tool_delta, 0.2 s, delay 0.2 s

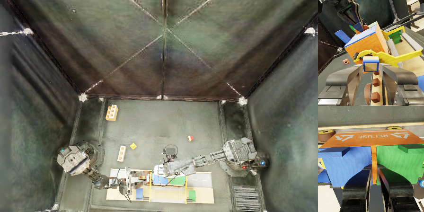R 54 1070 111, 1 100 0, 100 -1 -4, 7. L -77 1131 95, 99 8 11, 6 46 -89, 30. Camera 1240, 0 90 44, 100 0 0

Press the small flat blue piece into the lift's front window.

R499498504500501501493 L509489504503501498470
